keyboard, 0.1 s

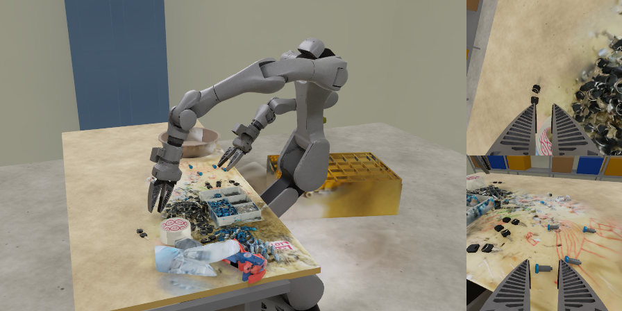R -43 785 2005, -61 64 -46, -60 1 80, 54. L -274 723 1439, -29 94 -18, 71 34 62, 29. Camera 808, 0 34 94, 100 0 0

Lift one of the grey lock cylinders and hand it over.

R> x1 L> d12 r13 w15 i3 q2 l1
